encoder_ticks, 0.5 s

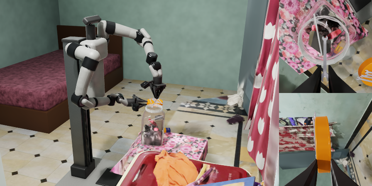R joints 11 26 -71 -104 90 -39 -10, 309 142 186, 84 53 -10, -9 -5 -99, 20. L joints -74 25 -79 -95 -6 22 -70, 433 -13 303, -2 -3 -100, -78 62 0, 10. Camera 929 -1646 950, -33 88 -34, 94 35 0
2171,2343,1241,862,3074,1608,1938,20,1211,2328,1146,968,1984,2302,1250,10

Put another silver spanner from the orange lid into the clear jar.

2171,2343,1241,862,3074,1608,1938,6,1327,2238,1101,1056,1890,2333,1309,0
